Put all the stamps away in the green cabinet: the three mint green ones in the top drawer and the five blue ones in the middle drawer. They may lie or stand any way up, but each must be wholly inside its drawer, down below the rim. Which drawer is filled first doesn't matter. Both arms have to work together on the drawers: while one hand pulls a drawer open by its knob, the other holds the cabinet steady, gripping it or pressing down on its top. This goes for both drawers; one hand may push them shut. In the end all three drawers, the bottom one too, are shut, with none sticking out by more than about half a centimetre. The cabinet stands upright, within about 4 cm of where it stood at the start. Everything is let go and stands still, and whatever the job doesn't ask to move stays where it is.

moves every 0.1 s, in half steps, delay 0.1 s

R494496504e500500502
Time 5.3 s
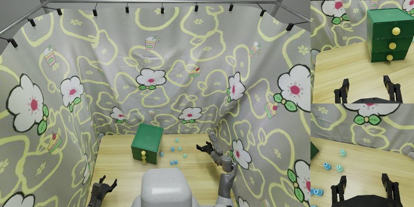C548 R590761388474556579595501531072e592755265 L434764331528527592596498472073e434711198

R479486513504496502500e502500510
R457468528508492506500e505498522
R438454539512488507500e508498534
R418440546514484507500e510496544
R402430548516482509500e512492552
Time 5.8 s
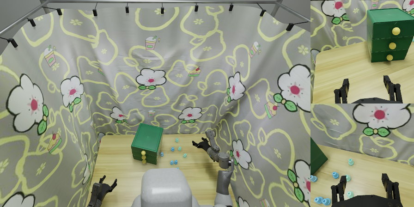C548 R575751396463547581592504540072e594753272 L434764331528527592596498472073e434711198

R388420547517480511500e515488559
R378418541514478509500e515484565
R369414534514478509500e515480571
R365416524512476509500e517474573
R364424512508476506500e519466575
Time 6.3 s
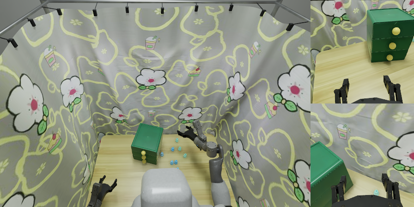C548 R545732404445533577583507556072e597749286 L434764331528527592596498472073e434711198

R370434504506476502500e519460577
R376448494502476500500e519456573
R387464489498480498500e519450571
R401480484496484492500e519446565
R417496480493486488500e521442561
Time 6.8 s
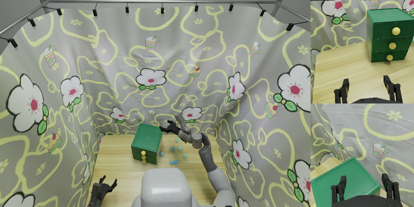C548 R512720402431535564570509571072e603737305 L434764331528527592596498472073e434711198

R433510479489490484500e520438555
R453524484489494482500e518436549
R471532485489496480500e520438543
R490540490487500479500e518438537
R504542494489502476500e515440531
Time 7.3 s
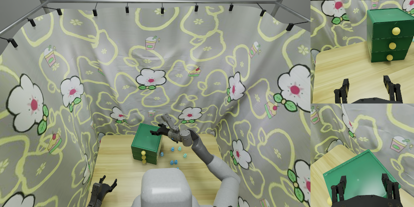C548 R503729397436553556569507572072e607722316 L434764331528527592596498472073e434711198

R516544497489504476500e515444525
R524542499489506478500e513448519
R530536501491508480500e513454515
R532530501493508482500e511460512
R528524503493506486500e508468508
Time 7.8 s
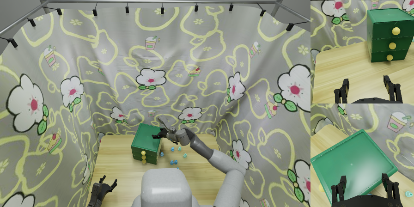C548 R509738396449567553573502568072e610712320 L434764331528527592596498472073e434711198

R522516503496504490500e504476506
R516510503498504492500e502486504
R508504502e500494502
hold
hold
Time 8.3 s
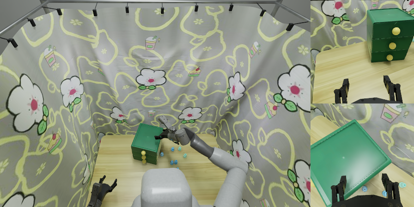C548 R512741397454571553575500566072e611708322 L434764331528527592596498472073e434712199

hold
hold
R486510503500500500460 L517500513496502492500
R474522503500500500460 L533500527491504484500
R466532502500500502460 L548494540489506476478
R464536502500500500460e481498515 L552494542485506473478
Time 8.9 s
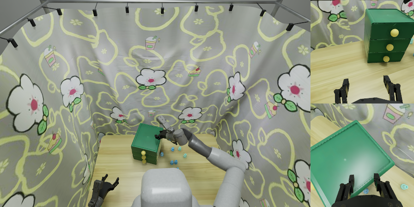C548 R508744397454570554575500566028e608709323 L439765335532530590595485471064e431715202

R470540501498498500472e485496513 L552492542485508473486
R480536503500498500490 L550492542485508473500
R492522502 L546494540485506471500e474548541
R496510496 L546492538485506471500e478550545
L542494538485506471500
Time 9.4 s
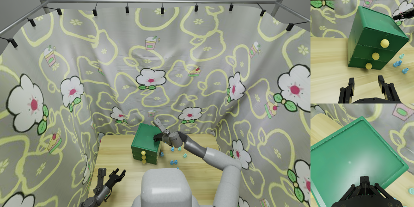C548 R504751398453571553575500566000e605710324 L452764345547533582583452472051e422726212

L542496536485508471500
L540498536485508473500
L538498536485506473500
Re502488504 L538496536485506471500
Re502486504 L538498534483506471500
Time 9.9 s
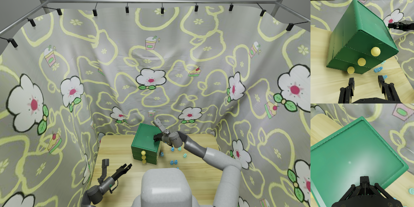C548 R503751397453571553575501566000e605709324 L462764353559531574567429476051e419736224

L538498536483506471500
L540498536485506471500
L523498523491504484500
L521500519493502486500
L525500521489504480500
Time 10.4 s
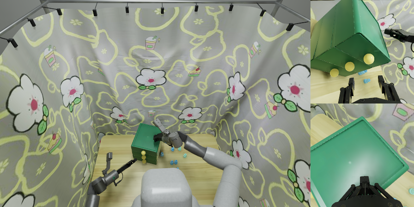C548 R503751398453571553575500566000e606708325 L470764360568526568549415484051e420744235

L525500521489504482500
L513500515496502490500
L513502511496502492500
L515502511496502492500e491500516
L513500511496500492500e489498515
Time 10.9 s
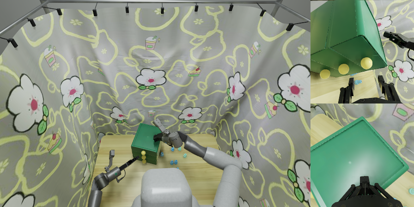C548 R503751398453571553575500566000e606708325 L474763363573522565539409488051e421748241

L510504508496502494500
L510504508498502496500
L510502508498502494500
L510502508496502494500
L508502506
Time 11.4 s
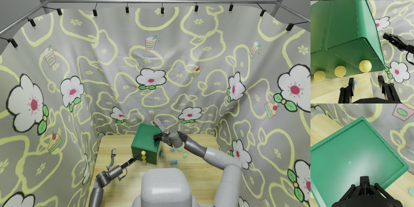C548 R503751398453571553575500566000e606708325 L477764365575521563534407491051e420748244

L504500504e490496504
Le490494500
hold
hold
hold
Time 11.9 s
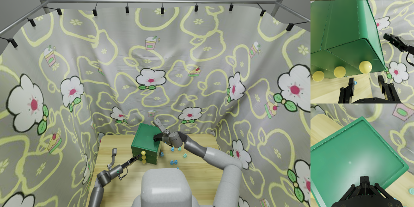C548 R503751398453571553575500566000e606708325 L477764366575521563534406491051e420748246

R500512500 L512502509
R500524500 L523504517
R502522500 L519502511
R502516500 L517502511
R500512502 L517506513
R502514500 L517504511
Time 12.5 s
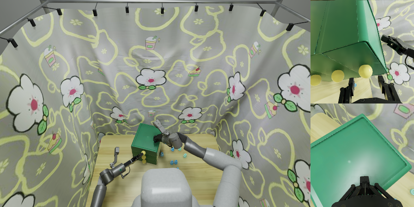C548 R503755398453571553575500566000e606709324 L482765369575521563534406491051e421750249

R500512500 L512502509
R500508500 L510502508
R500508500 L508502508
R500512500 L508504508
R502514498 L510504508
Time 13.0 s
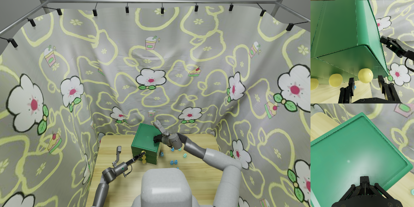C548 R503755398452570553575500566000e606709324 L484766371575521563534406491051e423751251

R502514498 L510502508
R502514496 L506500504500498498460
R504514496 L502500502500498498460
R504514496 L500502498500500500463
R502514496 L502500498500500500470
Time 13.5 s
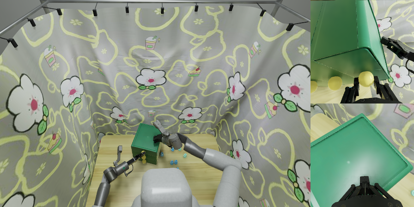C548 R503755398452570554575500566000e606710324 L485766372574521563534406491031e423752251

R502514496 L502500500500500500470
R504514496 L502500498500500500470
R504514496 L502500498
R504514496
R504514496
R502514496
R502514496
R504514496
R504514496
R504514496
R502514496
R502514496
R504514496
R504514496
R504514496
R504514496 L495500484
R504514496 L493500470
R504514496 L488500454
R504514496 L486500445
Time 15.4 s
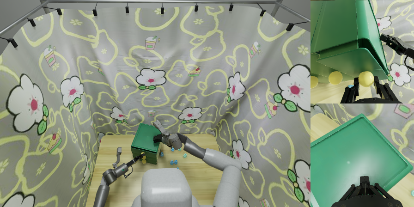C548 R503755398452570554575500566000e606710324 L484766367574521564534406491031e423750246

R504514496 L485502441
R504514496 L485502441
R504514496 L483500441
R504514496 L483500439
R504514496 L483500441
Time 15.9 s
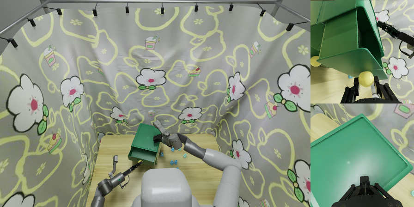C548 R503755398452570554575500566000e606710324 L480766351574521564534406491031e421743232

R504514496 L486500445
R504514496 L490500464
R504514496 L491500470
R504514496 L491500470
R502514496 L491500472
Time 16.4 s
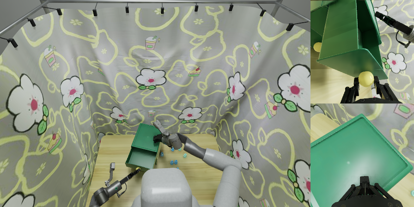C548 R503755398452570554575500566000e606710324 L477766340574521563534406491031e420736222

R504514496 L493500484500500500516
R504514496 L496500494500500500516
R504506496 L498500500500500500513
R504498496 L496500502
R502494496 L494500502
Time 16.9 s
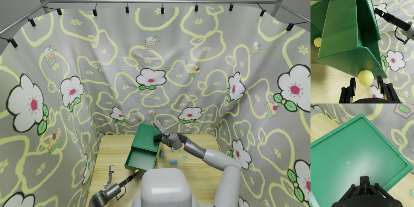C548 R503755398453571553575501566000e606709324 L477766339575520563533406491045e420734220

R502490498 L494500502
R500486500 L494500502
R500482502 L494500504
R500480504 L494500504
R500484504 L496500502
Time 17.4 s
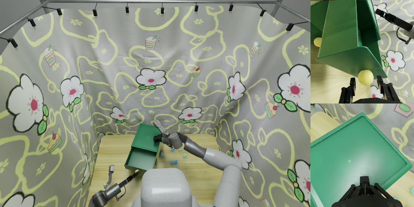C548 R504753397453571552575501566000e606709324 L477766338575521563533406491045e420733220

R500488504 L496500502
R500492502 L496500502
R500494502 L496500504
R498494502 L496500504
R498494502 L496500502
R500494502 L496500502
R498494502 L496500502
R498494502 L498502502
R498494502 L498502502
R498494502
R498494502
R500496500
hold
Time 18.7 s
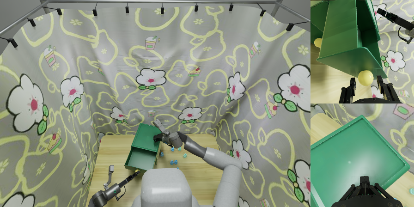C548 R504752398453571553575500566000e607708324 L476766339575521563533406491045e420733220

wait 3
R524492501
R546486500
R562484503500502498538
R564486501500500498538
R564494503500500500528
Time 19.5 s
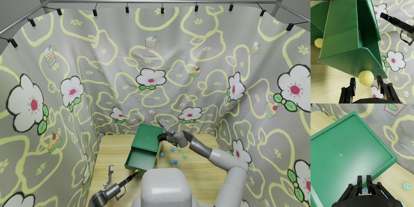C548 R514750397453571552575501567029e613706320 L476766339575521563533406491045e420733220

R566504505500500500509
R562520505
R560534505
R554546504498500498500
R552550506
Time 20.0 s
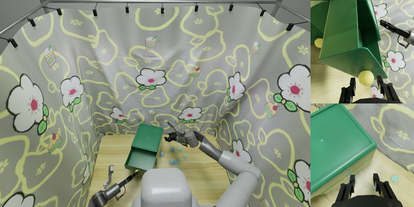C548 R530755399453571552574500567037e622703312 L476766339575521563533406491045e420733220

R548554506
R546558506498500498500
R544558504
R544556504498500498500
R544560504
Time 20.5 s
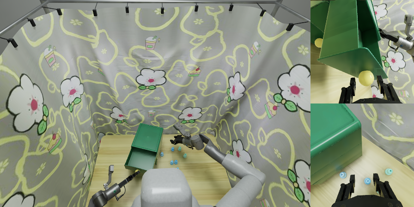C548 R541768400453572551573500568037e625704308 L476766339575521563533406491045e420733220

R542560506498500498500
R540562504
R538560506498500498500
R538562504
R536562504
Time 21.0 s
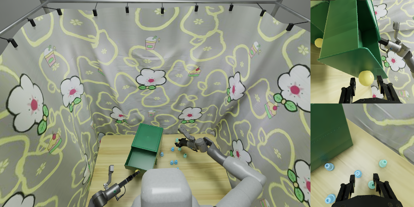C548 R551783402454573550573499568037e625706307 L476766339575521563533406491045e420733220

R520540501
R516536499496500498500
R514536501
R520540501
R510526500
